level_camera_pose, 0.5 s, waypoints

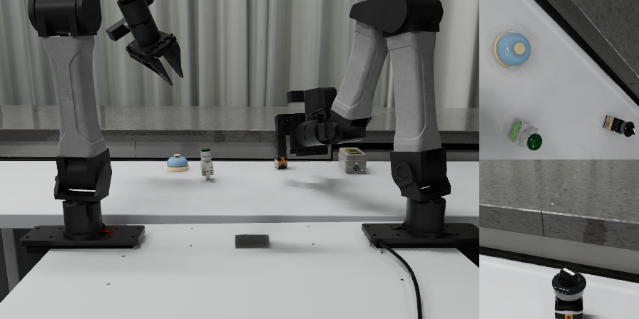R 131 245 1121, -28 22 93, 96 1 29, 74. L -151 50 1074, 26 82 52, 69 -53 50, 30. Camera 307, 0 23 97, 100 1 0
R533561530472522593596501529074 L462512518526582552569447550030

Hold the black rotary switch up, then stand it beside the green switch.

R533564529473521594596499528074 L467515516531585542560448561031
